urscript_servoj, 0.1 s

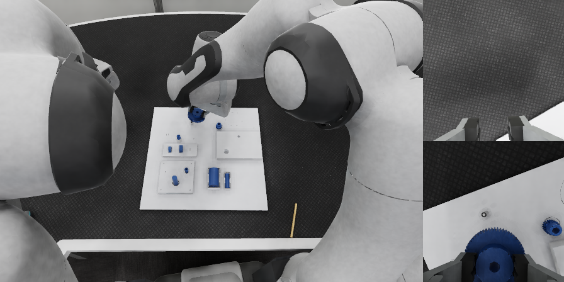R joints 11 29 10 -120 11 149 84, 536 -21 86, -6 18 -98, -48 -87 -13, 32. L joints -60 16 61 -136 -23 142 10, 502 270 172, 0 0 -100, 81 -59 0, 24. Camera -11 13 809, 51 -8 -86, -14 -99 0
servoj([0.1980, 0.5132, 0.1791, -2.0922, 0.2007, 2.5984, 1.4589]) # right
rq_move(150) # right
servoj([-1.0396, 0.2854, 1.0592, -2.3715, -0.4024, 2.4703, 0.1675]) # left
rq_move(176) # left

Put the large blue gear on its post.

servoj([0.2076, 0.5906, 0.1870, -2.0122, 0.2088, 2.5733, 1.4744]) # right
rq_move(186) # right
rq_move(177) # left
